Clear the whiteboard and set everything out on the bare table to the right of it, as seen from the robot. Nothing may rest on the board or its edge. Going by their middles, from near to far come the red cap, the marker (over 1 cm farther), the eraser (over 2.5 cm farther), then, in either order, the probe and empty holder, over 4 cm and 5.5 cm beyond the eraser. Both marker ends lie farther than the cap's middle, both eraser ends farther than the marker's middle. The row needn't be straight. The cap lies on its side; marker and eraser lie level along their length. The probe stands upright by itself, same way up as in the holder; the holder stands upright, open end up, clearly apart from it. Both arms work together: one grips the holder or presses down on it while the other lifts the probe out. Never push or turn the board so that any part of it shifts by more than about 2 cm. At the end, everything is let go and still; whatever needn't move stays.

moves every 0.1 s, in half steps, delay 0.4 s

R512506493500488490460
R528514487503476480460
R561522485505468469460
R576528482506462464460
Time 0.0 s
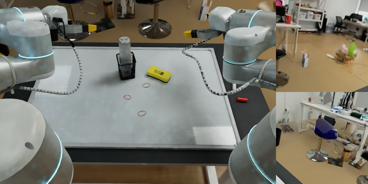C550 R560653471440534572572484567134e647600328 L442648466561533572579485440135e361594319

R587530481507460458460
R590530481505458456474
R587530481505456456490
R587528484505456456500
R584530483505456456500
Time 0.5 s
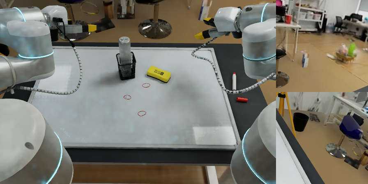C550 R568659464428551548533464587053e648583324 L442648466561533572579485440135e361594319

R583530484505456456500
R577530483504456458500
R576528482504454458500
R573528481505454456500
R570528481507454458500
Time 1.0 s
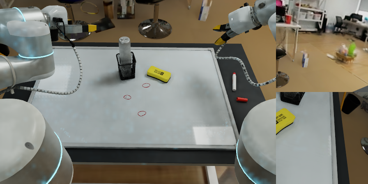C550 R585666457437575521478457588048e643565324 L442648466561533572579485440135e361594319

R567528476505452459500
R567528476504452458500
R567528476504454458500
R563528474504454458500
R556526474503458463500
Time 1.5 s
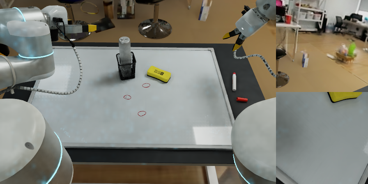C550 R602673451464593504429470564048e635553329 L442648466561533572579485440135e361594319

R547524476502462469500
R531520482502474479500
R519514486501484487500
R509508491500492493500
R504504495
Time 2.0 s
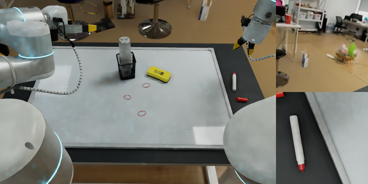C550 R615678446494600500406494533048e629546331 L442648466561533572579485440135e361594319

hold
hold
hold
hold
hold
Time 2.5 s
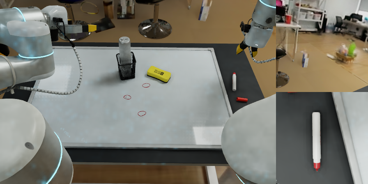C550 R618679444500600500403500526048e628545331 L442648466561533572579485440135e361594319

hold
R496526488
R492552476
R485590456
R485608452497498502500
R487612455494496502500
R493606463
R499580481
R503558490
R507532500
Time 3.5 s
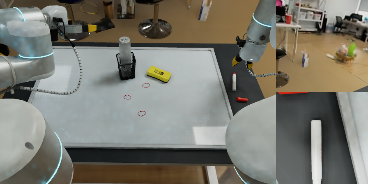C550 R615698437500600501403500525048e631551334 L442648466561533572579485440135e361594319

R504518499
R504506502502500499460
R501502502500500500460
R498500501500502500474
R500500503501502502493
